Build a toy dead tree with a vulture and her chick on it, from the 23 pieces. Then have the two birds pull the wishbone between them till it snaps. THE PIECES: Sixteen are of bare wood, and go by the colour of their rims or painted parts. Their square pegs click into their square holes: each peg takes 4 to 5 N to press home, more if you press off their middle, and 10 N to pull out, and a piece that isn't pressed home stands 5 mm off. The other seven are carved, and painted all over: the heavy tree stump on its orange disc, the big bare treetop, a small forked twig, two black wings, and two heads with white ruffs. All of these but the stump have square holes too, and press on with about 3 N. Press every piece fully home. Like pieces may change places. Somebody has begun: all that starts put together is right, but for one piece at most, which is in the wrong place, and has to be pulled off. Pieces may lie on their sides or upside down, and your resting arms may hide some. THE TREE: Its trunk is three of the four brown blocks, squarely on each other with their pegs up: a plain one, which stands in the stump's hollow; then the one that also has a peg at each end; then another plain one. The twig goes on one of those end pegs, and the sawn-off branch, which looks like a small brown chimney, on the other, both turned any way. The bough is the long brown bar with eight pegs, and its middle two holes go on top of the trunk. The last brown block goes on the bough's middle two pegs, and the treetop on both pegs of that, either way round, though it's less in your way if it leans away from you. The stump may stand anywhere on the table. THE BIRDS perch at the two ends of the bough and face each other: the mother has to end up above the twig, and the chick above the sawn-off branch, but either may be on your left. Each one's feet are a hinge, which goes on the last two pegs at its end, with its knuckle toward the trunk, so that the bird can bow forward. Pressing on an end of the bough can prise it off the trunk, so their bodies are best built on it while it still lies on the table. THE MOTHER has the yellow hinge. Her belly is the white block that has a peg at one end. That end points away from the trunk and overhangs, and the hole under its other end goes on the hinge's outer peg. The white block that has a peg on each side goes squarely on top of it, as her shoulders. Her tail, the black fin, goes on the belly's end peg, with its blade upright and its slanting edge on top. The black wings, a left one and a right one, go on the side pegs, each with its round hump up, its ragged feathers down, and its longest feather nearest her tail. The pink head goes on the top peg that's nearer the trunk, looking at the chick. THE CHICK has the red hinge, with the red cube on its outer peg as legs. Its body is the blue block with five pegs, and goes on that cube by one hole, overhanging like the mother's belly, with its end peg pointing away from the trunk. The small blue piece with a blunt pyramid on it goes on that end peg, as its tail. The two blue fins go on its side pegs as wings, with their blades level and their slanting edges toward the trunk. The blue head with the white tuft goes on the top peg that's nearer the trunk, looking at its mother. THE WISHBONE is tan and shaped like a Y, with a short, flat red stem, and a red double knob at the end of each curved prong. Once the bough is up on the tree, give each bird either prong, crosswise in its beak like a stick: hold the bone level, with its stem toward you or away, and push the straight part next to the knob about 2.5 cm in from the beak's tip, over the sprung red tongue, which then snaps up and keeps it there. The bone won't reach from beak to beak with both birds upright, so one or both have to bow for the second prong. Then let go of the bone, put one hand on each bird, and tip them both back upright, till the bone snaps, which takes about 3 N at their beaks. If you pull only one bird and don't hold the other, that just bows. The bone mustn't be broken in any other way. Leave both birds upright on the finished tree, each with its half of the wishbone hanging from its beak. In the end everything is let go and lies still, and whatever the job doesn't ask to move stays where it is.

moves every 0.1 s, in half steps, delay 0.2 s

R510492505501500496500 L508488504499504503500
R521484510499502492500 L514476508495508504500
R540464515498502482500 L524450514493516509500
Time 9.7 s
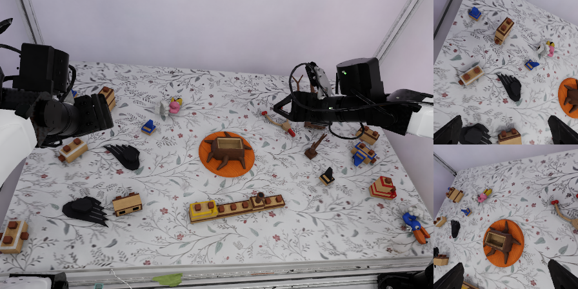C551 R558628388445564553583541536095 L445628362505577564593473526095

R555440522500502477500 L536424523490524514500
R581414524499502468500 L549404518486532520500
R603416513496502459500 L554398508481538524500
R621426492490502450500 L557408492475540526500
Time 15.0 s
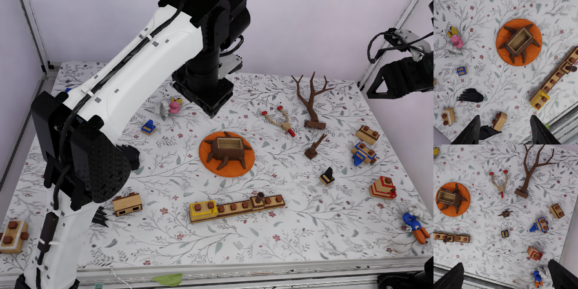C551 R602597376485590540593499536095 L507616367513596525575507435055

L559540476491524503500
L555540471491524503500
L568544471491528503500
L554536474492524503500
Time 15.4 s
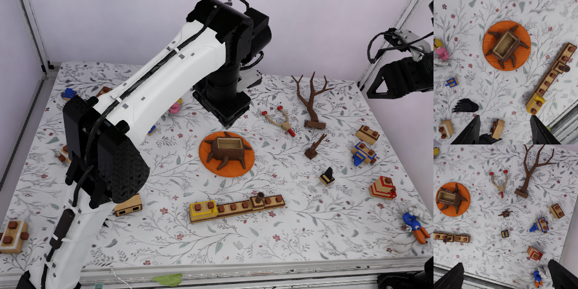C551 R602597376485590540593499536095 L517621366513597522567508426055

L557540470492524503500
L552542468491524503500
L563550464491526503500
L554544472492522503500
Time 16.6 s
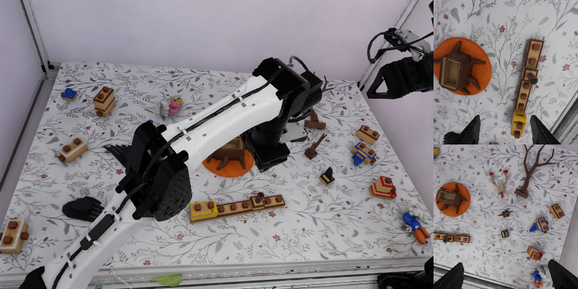C551 R602597376485590540593499536095 L542640353511599512537507408055

L530564466488516507500
L518552472489512506500
L513550476489510506500
L509556478488508509500
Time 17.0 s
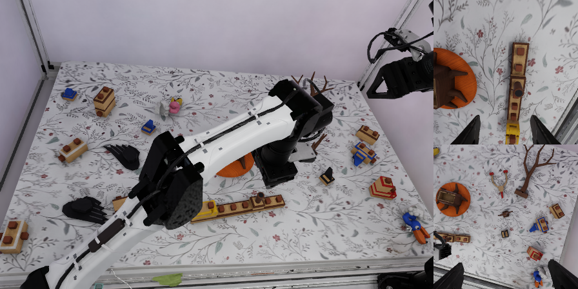C551 R602597376485590540593499536095 L547648347508599508528506404055

L507554478488506509500
L503548480488506509500
L500536483489504506500
L498530488491502503500
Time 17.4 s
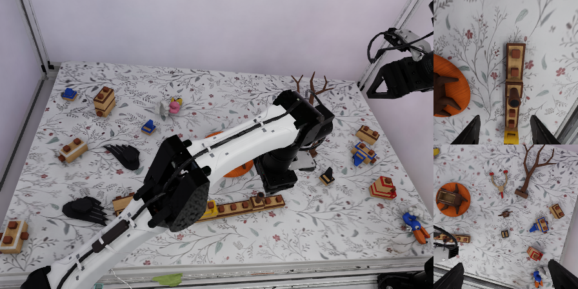C551 R602597376485590540593499536095 L549654346504600506525505403055

L496526489491502503500
L493528488491502503500
L493528488491500505500
L493528488491500505500
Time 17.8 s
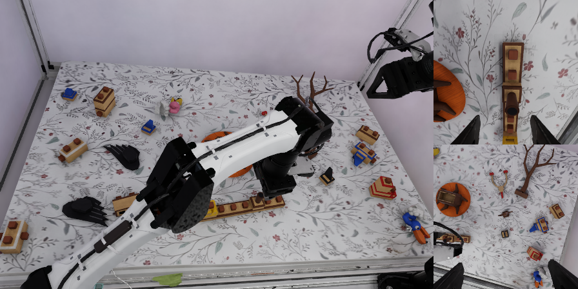C551 R602597376485590540593499536095 L549658345503600504524504403055

L496516489492500503500
L497514491492500503500
L497514491492500503500
L496514489492500503500
L496510489492500501500
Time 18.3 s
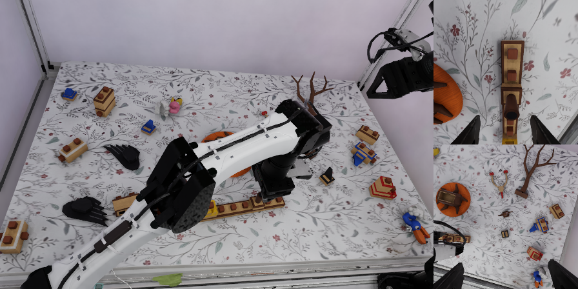C551 R602597376485590540593499536095 L548660345501600503524503403055

L497506491494500500500
L495504491
L496502495
L497498497
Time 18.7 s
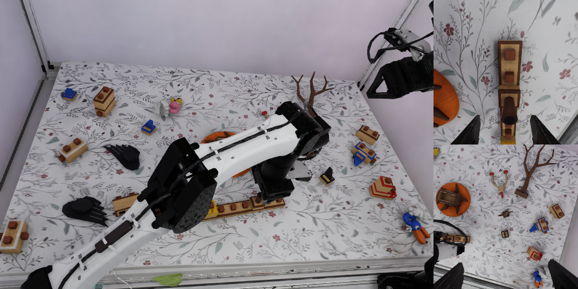C551 R602597376485590540593499536095 L548661344501600501524501403055

hold
hold
L500510500
L500522500
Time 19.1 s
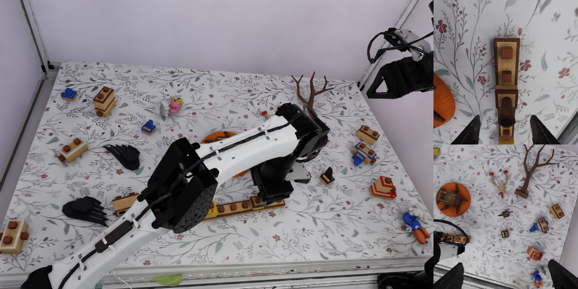C551 R602597376485590540593499536095 L548662343500600500524500403055

L500522500
L510508505505500492500
L519490510509500488500
L519484512508500486500
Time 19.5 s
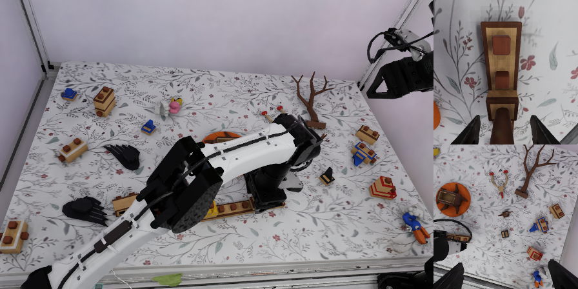C551 R602597376485590540593499536095 L545670342495600496524498403055

L517486511507500489500
L511488507505500492500
L511490507505500492500
L510490505506500493500
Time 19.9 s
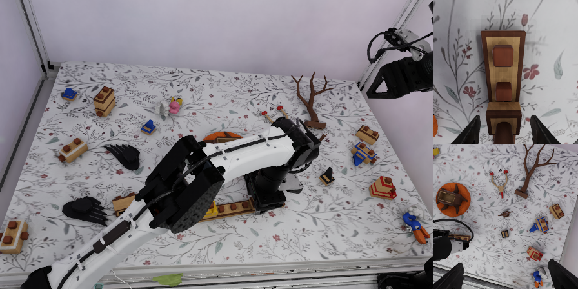C551 R602597376485590540593499536095 L546672342497600497524498403055

L511486507505500492500
L512480509505500492500
L511476507505500492500
L509474507506500493500
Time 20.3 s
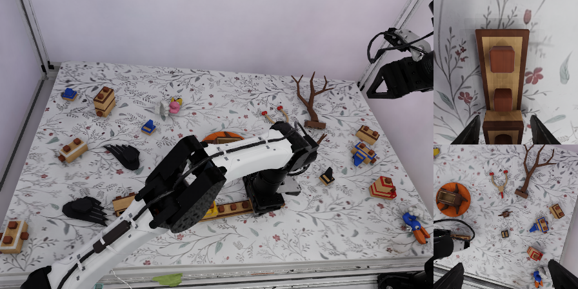C551 R602597376485590540593499536095 L546675342497600497524498403055

L508474505506500493500
L508474504504500494500
L506474504504500494500
L506480504
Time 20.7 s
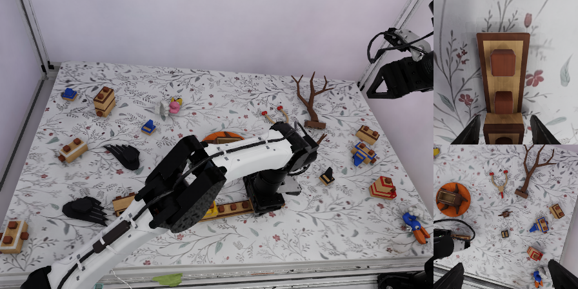C551 R602597376485590540593499536095 L547675343498600498524498403055

L503492503
hold
L500506500
L500504500
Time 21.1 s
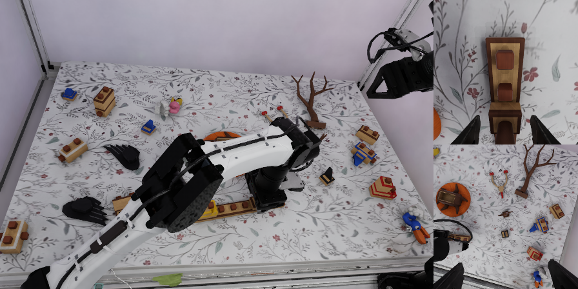C551 R602597376485590540593499536095 L548671343500600500524499403055

L498504501
L498504501
L498504501
L500504500
L498504501
L498504501
L500504500
L500504500501500502464
L500504500501500502464
L500504500501500502478
L501504502500500500489
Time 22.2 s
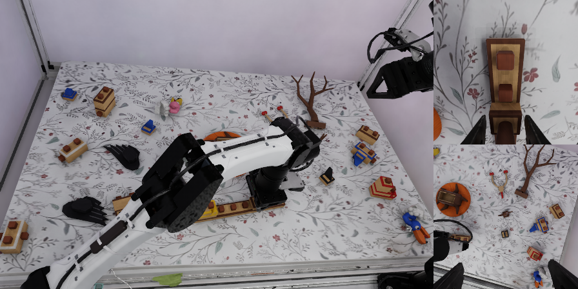C551 R602597376485590540593499536095 L548671343501600500524500403036

L501504502500500500489
L501504502500500500489
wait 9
R500500500500500500460 L500490500
R500500500500500500460 L502476499
R500500500500500500472 L506452504501496496490
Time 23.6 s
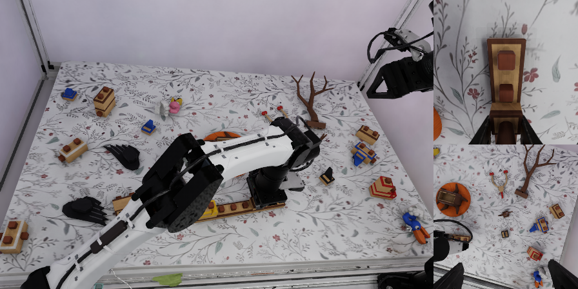C551 R602597376485590540593499536088 L548671343501600500524500403031

L505430509500492489490
L507418508498486477490
L515416505495480468490
L519408506495476457490
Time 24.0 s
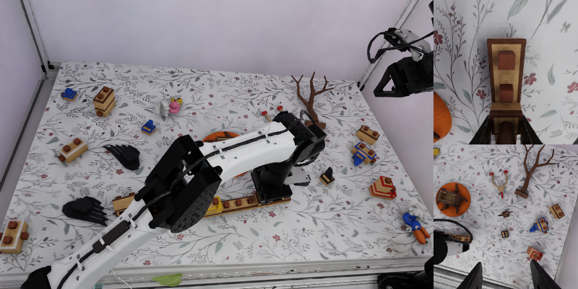C551 R602597376485590540593499536054 L551667345504600502524501403031

L530390512497472446490
L536378512499474439490
L543376514500474436490
L542380510499476434490
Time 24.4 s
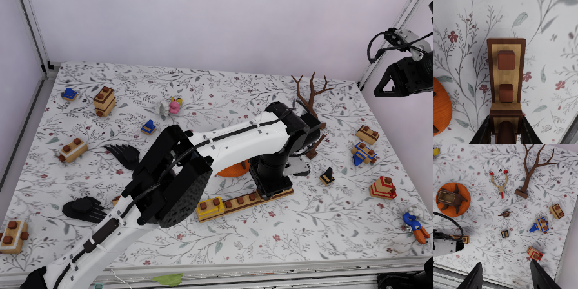C551 R602597376485590540593499536054 L551661346516599499532494406031

L539384507497478435490
L531382504497482433490
L529374502498484430490
L523368498497486429490
